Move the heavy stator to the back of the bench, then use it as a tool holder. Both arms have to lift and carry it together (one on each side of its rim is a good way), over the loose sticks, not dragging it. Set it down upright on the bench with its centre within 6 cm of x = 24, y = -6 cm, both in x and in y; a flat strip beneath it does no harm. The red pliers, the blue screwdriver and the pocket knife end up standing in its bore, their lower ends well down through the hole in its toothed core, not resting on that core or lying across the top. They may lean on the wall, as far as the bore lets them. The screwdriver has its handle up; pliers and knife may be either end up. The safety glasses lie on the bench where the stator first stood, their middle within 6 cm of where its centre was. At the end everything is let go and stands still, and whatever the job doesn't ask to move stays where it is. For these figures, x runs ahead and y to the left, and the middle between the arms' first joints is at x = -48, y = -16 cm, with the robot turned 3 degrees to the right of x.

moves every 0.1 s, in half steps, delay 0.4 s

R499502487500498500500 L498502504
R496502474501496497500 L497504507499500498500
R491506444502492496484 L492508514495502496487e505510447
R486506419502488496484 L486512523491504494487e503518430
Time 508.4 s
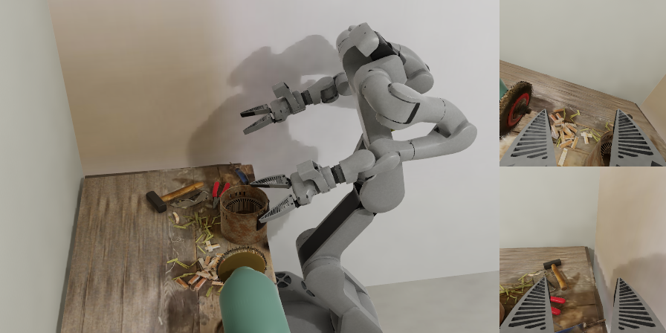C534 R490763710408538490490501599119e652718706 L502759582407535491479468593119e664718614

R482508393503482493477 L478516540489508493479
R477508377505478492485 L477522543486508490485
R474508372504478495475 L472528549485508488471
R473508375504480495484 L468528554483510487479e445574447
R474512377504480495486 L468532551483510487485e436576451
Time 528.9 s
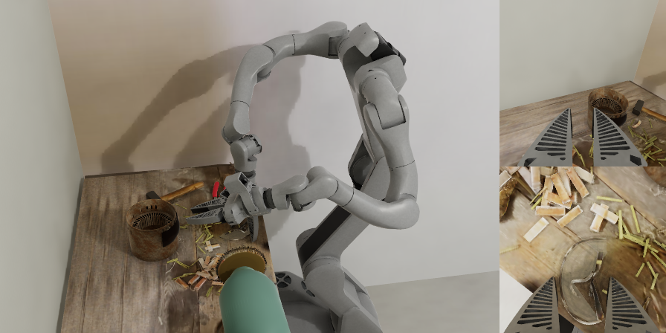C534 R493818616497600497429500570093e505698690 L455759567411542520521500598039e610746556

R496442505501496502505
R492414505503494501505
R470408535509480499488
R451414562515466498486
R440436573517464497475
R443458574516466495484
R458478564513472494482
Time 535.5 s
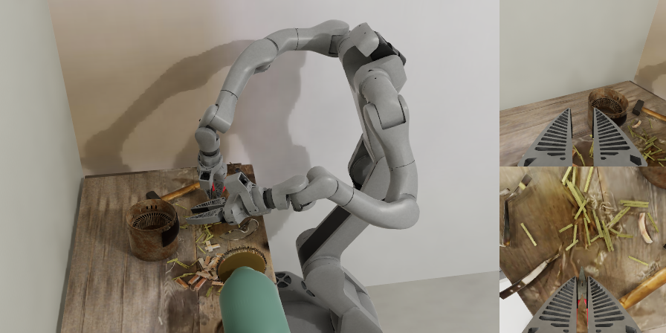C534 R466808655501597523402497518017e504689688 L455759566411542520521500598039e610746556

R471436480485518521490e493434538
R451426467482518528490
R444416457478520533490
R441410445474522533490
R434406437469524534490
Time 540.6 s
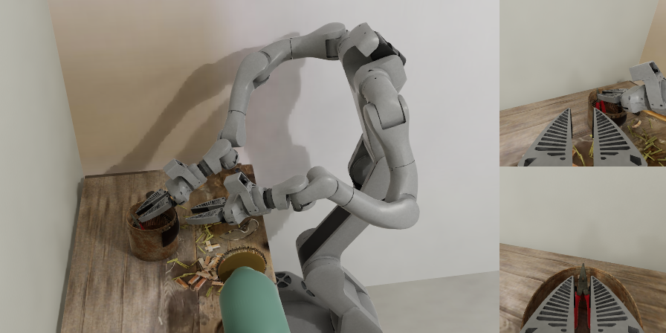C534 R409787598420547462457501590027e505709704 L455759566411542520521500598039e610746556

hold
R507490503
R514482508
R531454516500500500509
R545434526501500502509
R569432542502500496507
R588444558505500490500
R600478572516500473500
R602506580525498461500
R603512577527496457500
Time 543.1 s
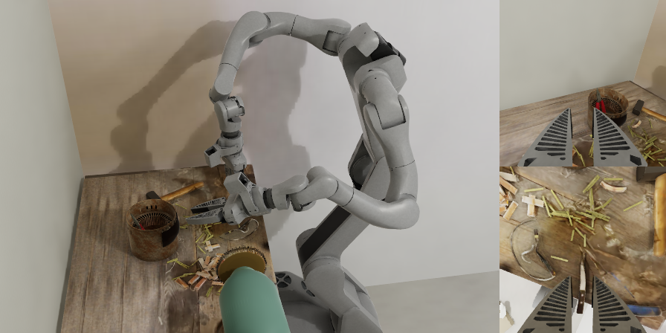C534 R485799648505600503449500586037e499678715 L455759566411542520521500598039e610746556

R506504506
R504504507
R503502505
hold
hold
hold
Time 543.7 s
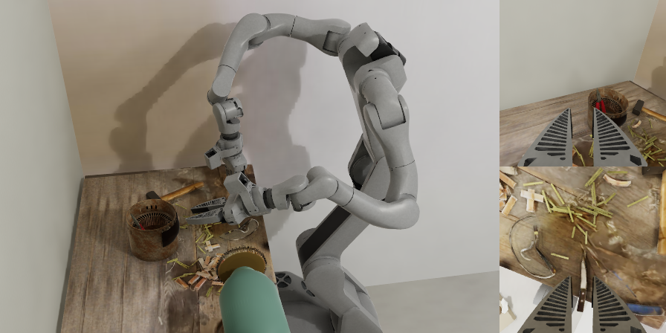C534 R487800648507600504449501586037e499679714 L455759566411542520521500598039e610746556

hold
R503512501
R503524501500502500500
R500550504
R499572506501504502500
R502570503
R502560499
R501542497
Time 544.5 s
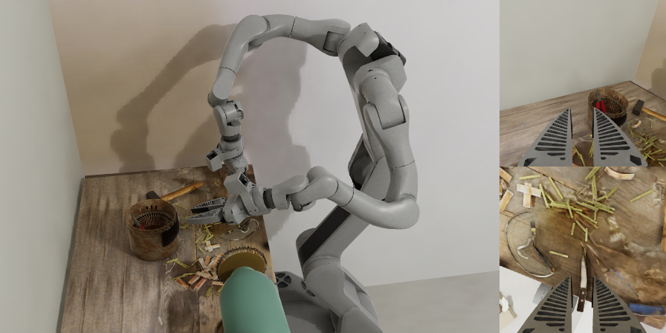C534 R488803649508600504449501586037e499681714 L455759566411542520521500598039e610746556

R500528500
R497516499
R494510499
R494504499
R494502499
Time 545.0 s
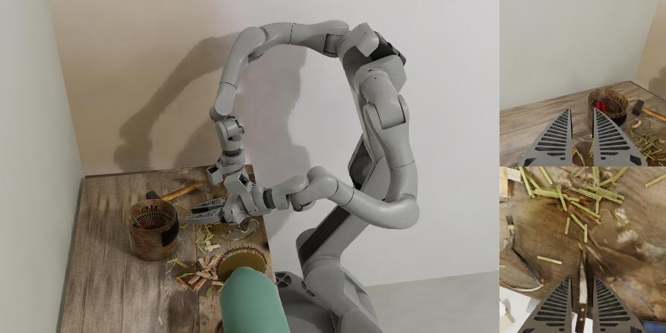C534 R489817650508600504450500587037e500690712 L455759566411542520521500598039e610746556

R494502499
R494502499
R494502499
R497500499
hold
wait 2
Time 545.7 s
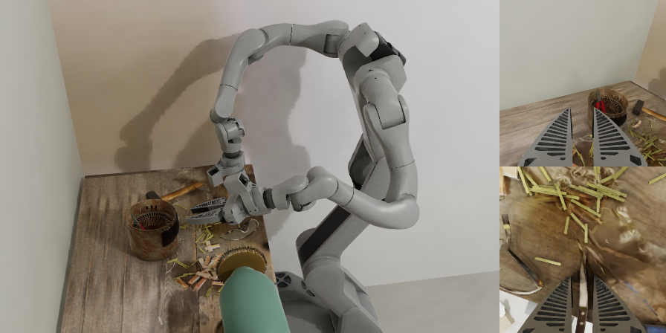C534 R488819650508600504451500587037e500691712 L455759566411542520521500598039e610746556

R498500501500500500464
R498500501500500500464
R500500500500500500483
R500500500500500500489
R500500500500500500489
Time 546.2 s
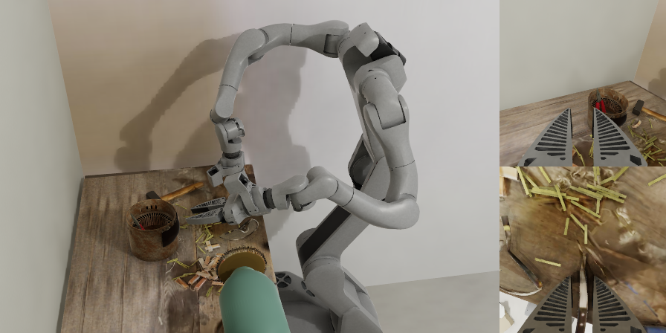C534 R488819650508600504451500587027e500691712 L455759566411542520521500598039e610746556

R500500500500500500489
R497492499
R497482499
R493460497499500503490
R494442494498500504490
R478418483494502513490
R466402479491506520490
R449390471489508528490
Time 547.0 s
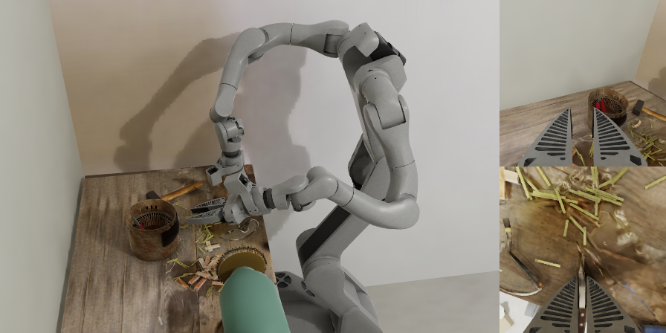C534 R488817650507600504450500587012e500689713 L455759566411542520521500598039e610746556

R435384465487508536490
R424384458484508538490
R416390456484508538490
R409396453484510538490e513440509
R408402452482508540490e512446500
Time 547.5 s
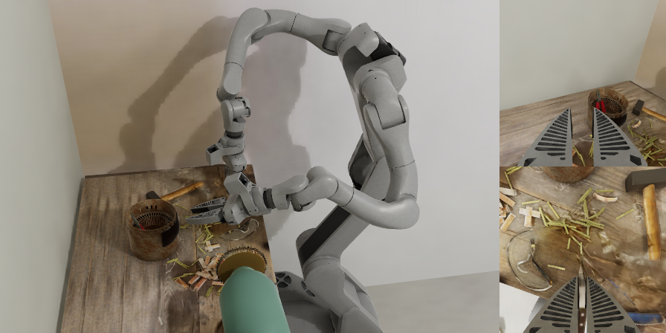C534 R480797646491600499454497589012e500675719 L455759566411542520521500598039e610746556

R402408450482506540490
R405416451483508537490
R403422448483508537490
R402426446481506538490e502482473
R401434444480506536490e499488465
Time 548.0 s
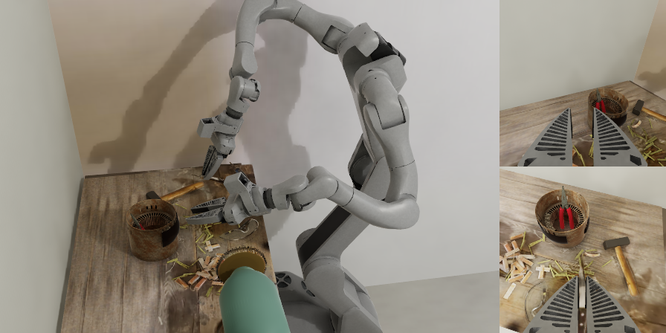C534 R458772635458590487462495592012e503661723 L455759566411542520521500598039e610746556

R395432443481506538490
R397444442482504535490
R400466447483504532490
R417490455484504527490
R438510461485502521490
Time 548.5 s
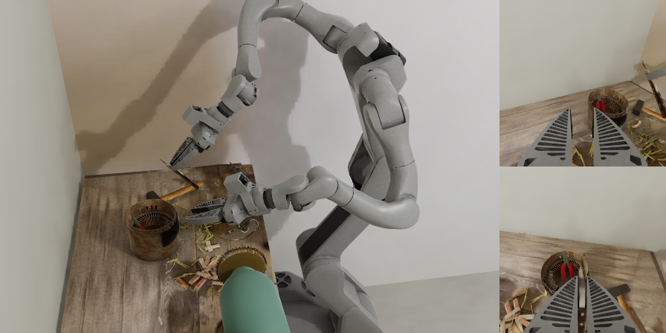C534 R432753622430568478469499595012e503659718 L455759566411542520521500598039e610746556

R461516472490502514490
R478516483494502509490e500520469
R492510491e501502478
R500500493
R498496497
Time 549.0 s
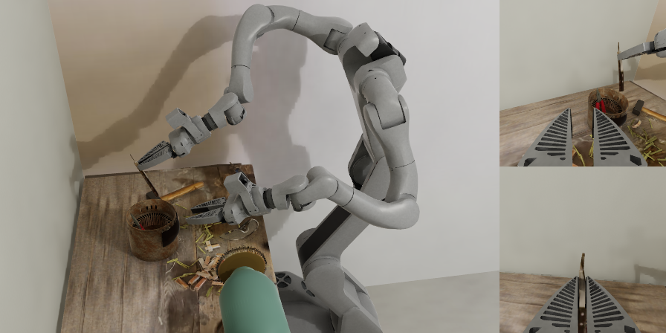C534 R410747611415545472471505596012e500668710 L455759566411542520521500598039e610746556

R497496499
hold
hold
hold
hold
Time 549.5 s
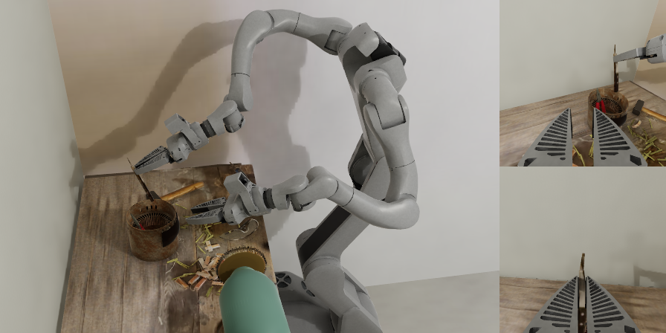C534 R408749610414541472471505596012e500671706 L455759566411542520521500598039e610746556

R499508498
R499518498
R503546498
R505566497
R506588494
R506600494e504568476
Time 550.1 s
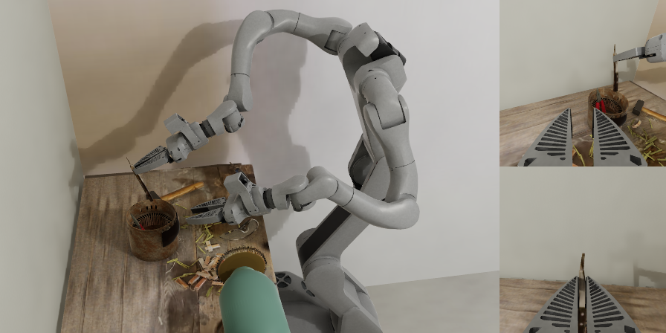C534 R408749609413541472472506596012e500672705 L455759566411542520521500598039e610746556

R508606495
R510602494
R508590497
R508580497
R507560496
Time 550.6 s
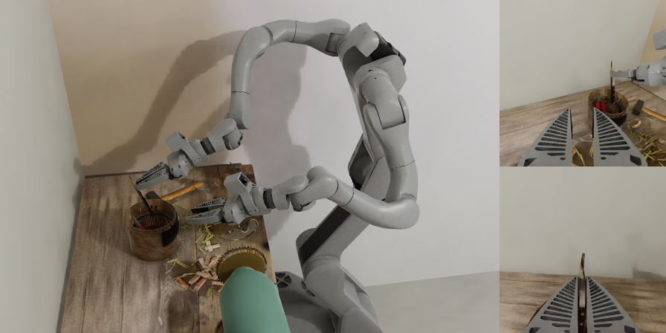C534 R407766609413541472472506596012e500684702 L455759566411542520521500598039e610746556

R508548497
R505530497
R504520500
R503510498502498499514
R503506498502498499512
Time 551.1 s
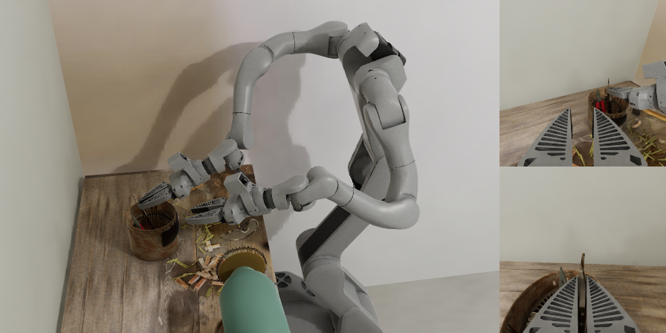C534 R408784609413541472472506596012e503698698 L455759566411542520521500598039e610746556

R503506498502498499511
R503504501
hold
hold
hold
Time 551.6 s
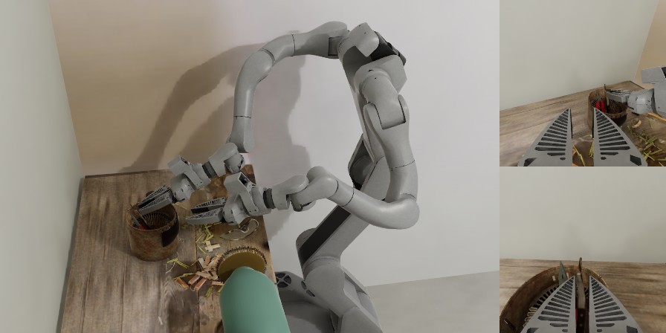C534 R408787609414542472472506596022e503701698 L455759566411542520521500598039e610746556

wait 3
R508492502
R515484505
R533458515498502501509
R552438522499502503509
R572434523504488500507
R583440523511478498500
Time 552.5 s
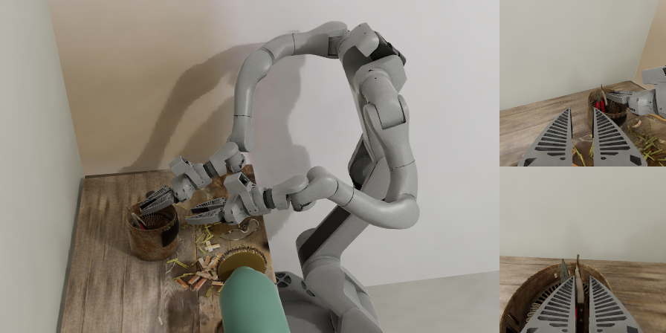C534 R410787608414543471471505595022e503698699 L455759566411542520521500598039e610746556

R571460533521472496500
R559478534532468494500
R552492538540468492500
R551494539542470492500
R547500548542470492500
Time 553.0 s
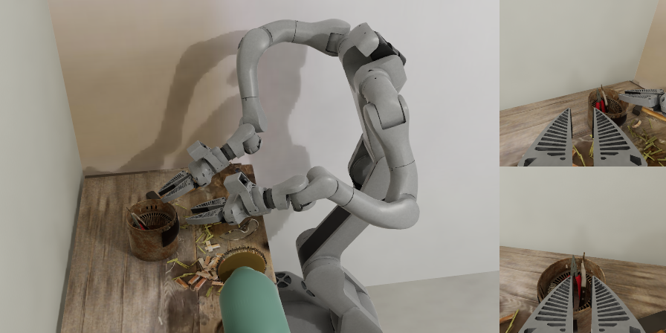C534 R428776613419546465460500592032e500680705 L455759566411542520521500598039e610746556

R548502550542468492500
R548504557542470492505
R549506559542470492505
R550508563541470490505
R552510567541468490500e531446492
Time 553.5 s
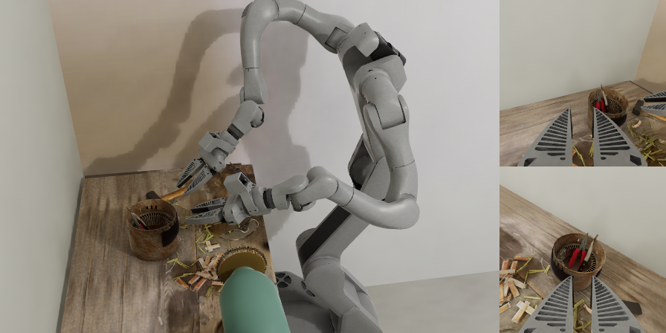C534 R443777623435566462434475571032e504655710 L455759566411542520521500598039e610746556

R551512574542468488500e527454495
R554514575541468486500
R551512577539468483500
R551516584538468481500
R548518590535468480505
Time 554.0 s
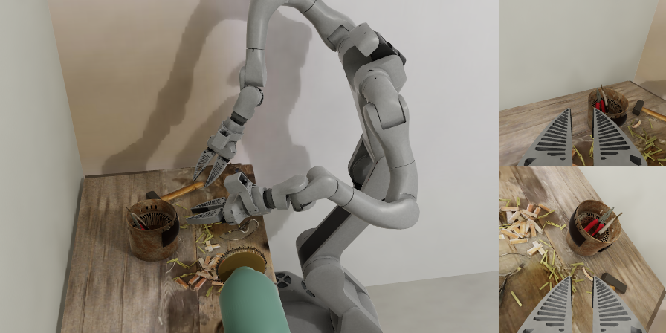C534 R457781639452584474415463537038e511638708 L455759566411542520521500598039e610746556

R552520593533468477505e502496503
R553524595530468472500e492508517
R555528598527470468500
R555536595522472467500
R554540589518472465500
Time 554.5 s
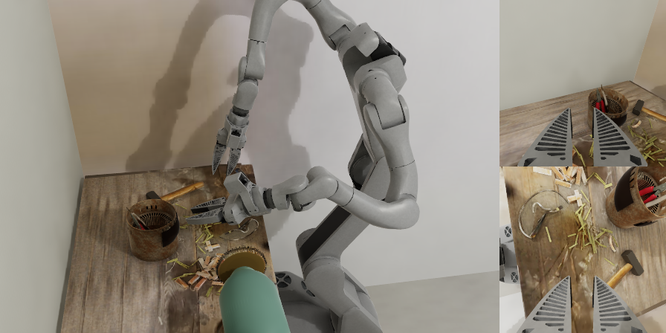C534 R473786661474596493404474497040e516631705 L455759566411542520521500598039e610746556

R548542564510476468500e467550542
R537540548506482472500e465556550
R527532528503490482500
R516522514500494488500
R509512504498498494500
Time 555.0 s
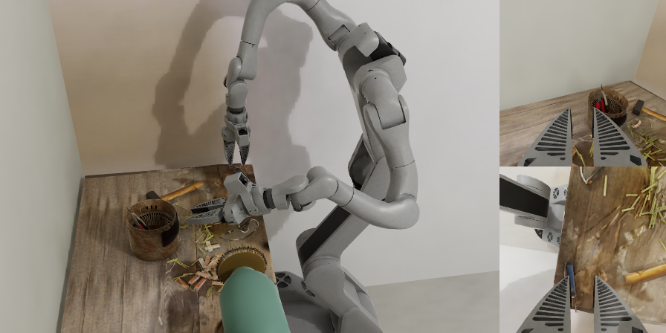C534 R486793686502599511406505467041e513635709 L455759566411542520521500598039e610746556

R502506496e494512513
R501502494e496510512
R503502493
R503502493
R504502491
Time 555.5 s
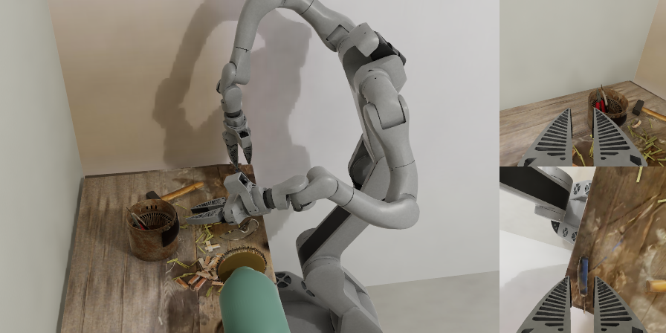C534 R491798693512598515410517461041e509642715 L455759566411542520521500598039e610746556

R502502492
hold
hold
hold
hold
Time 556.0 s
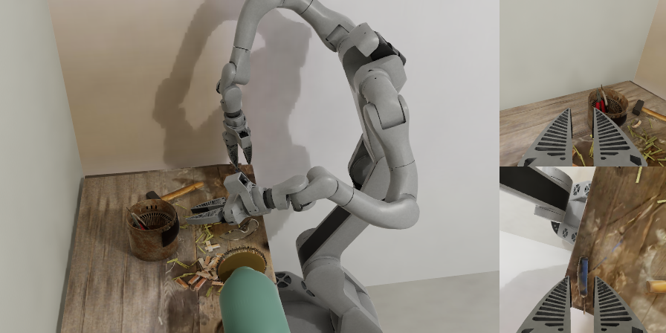C534 R491799693513598514410517461041e508643716 L455759566411542520521500598039e610746556

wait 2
R501512502
R502524503
R504550507500502500500
R506570513e473570522
R509570518e475574528
R511562510
R506542506
R504526502
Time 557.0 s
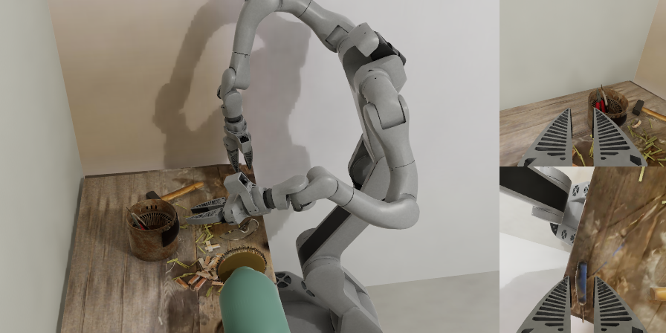C534 R491805692513598514410517461041e506648716 L455759566411542520521500598039e610746556

R500514504e495526518
R499508506e497524521
R504504507
R507502503
R506502501
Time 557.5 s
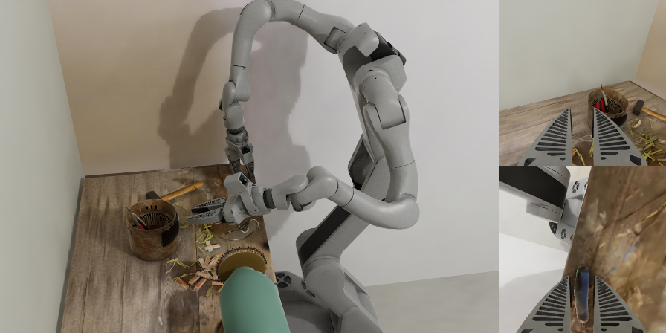C534 R493816694513598514409517461041e502659719 L455759566411542520521500598039e610746556

R504500502
hold
hold
hold
hold
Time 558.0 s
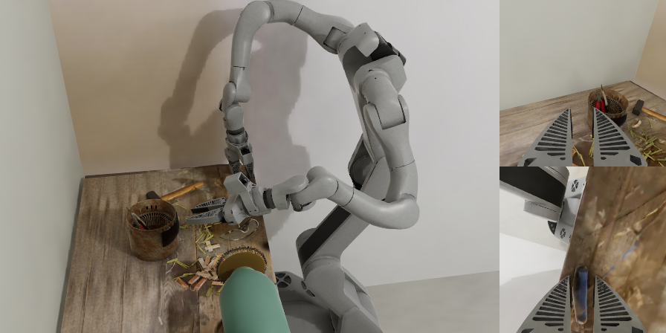C534 R493817694513598514409517462041e502662722 L455759566411542520521500598039e610746556

R500500500501502502460
R500500500501502502460
R501500497500500500476
R499500498500500500476
R501500497500500500476
R498492494
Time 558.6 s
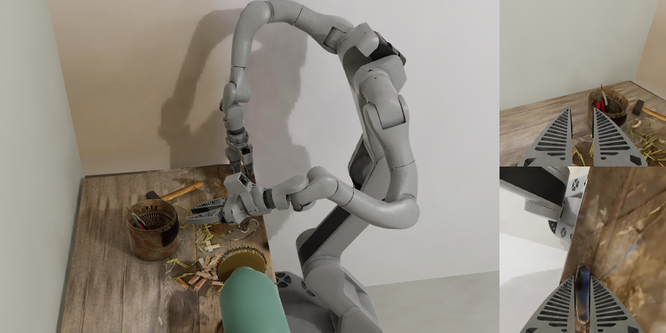C534 R493817695513598514409517462025e502662722 L455759566411542520521500598039e610746556

R497484492
R493460485
R492442479498502501490
R479424463493506504490e516460525
R473412451490510506490e520458532
R461406435485514510490
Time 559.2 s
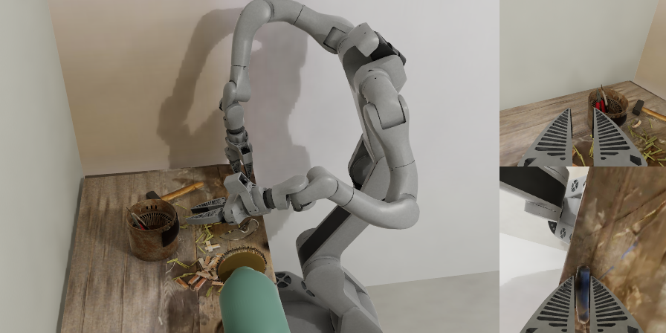C534 R493815693513598514409517462025e503660722 L455759566411542520521500598039e610746556

R454404420481518512490
R446410411479520511490
R441416407479520511490
R433420405477520512490
R431424406476520511490e502508518
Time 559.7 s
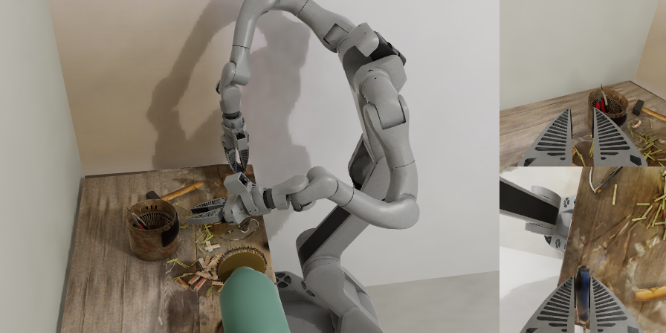C534 R487795679509599504406510468025e507650726 L455759566411542520521500598039e610746556

R428428408475522509490e496518517
R428436413474524507490
R422438414474524507490
R418438412471524507490
R414440412470522505490e485540502
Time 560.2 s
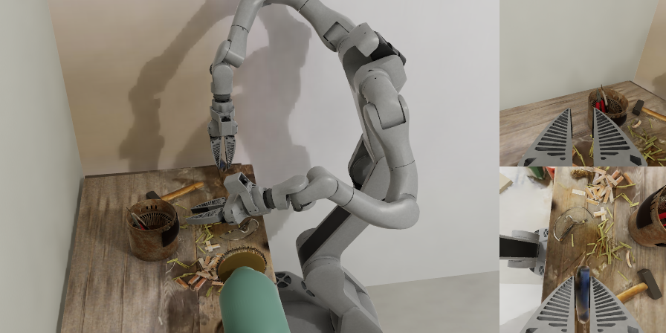C534 R473774653500598482402497483025e509646728 L455759566411542520521500598039e610746556

R414442412469522503490e481548500
R411452419468524501490
R411458419468522501490
R410458410467520500490
R412462406467520500490
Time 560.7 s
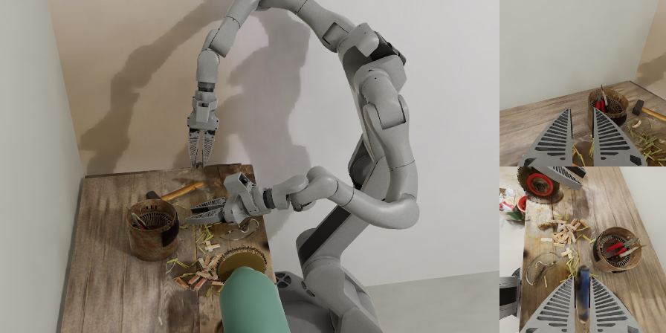C534 R454757629489590458401489504025e507652728 L455759566411542520521500598039e610746556

R414472405467518500490e478578457
R419482405468516499490e480588446
R431512425475514497490
R447524434479512497490
R467520452485508498490
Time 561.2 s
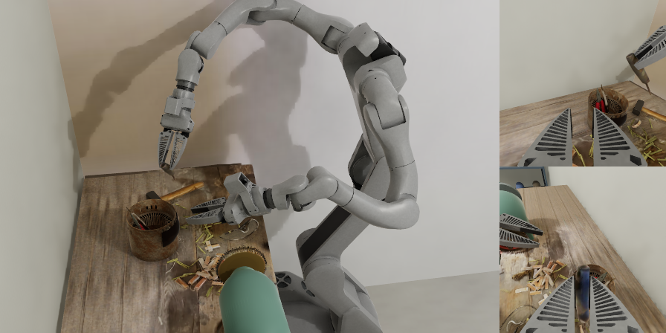C534 R431744606478574436404493526025e502664723 L455759566411542520521500598039e610746556

R482516468490504499490
R492508484
R497502492
R500498496
hold
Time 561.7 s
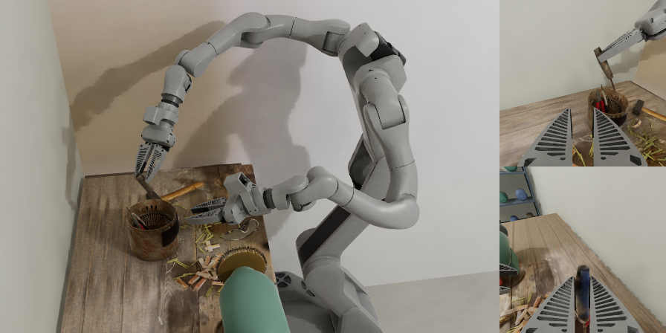C534 R417744589472561426407500536025e499680712 L455759566411542520521500598039e610746556

hold
hold
hold
hold
hold
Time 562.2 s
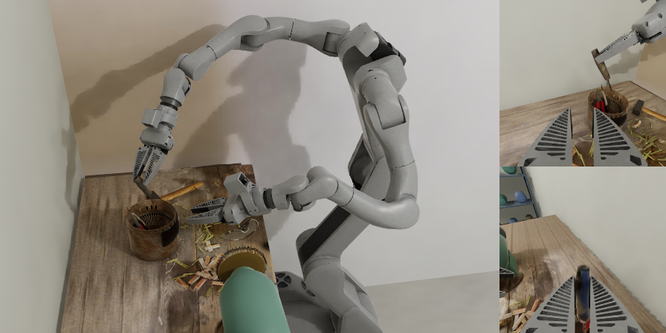C534 R416745588471560425407501536025e499682711 L455759566411542520521500598039e610746556

R500510500
R500520500499500498490
R501544502500502496490
R501566502500504496490
R501592502
R499608506501504497490
R500614507
R502612506e518578477
R503598505e521572473
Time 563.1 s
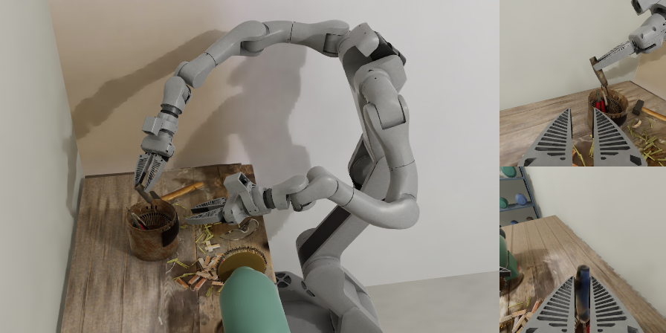C534 R416753587472559424407504537025e500688709 L455759566411542520521500598039e610746556

R508588505
R506564501
R504548500
R502534503
R503526505
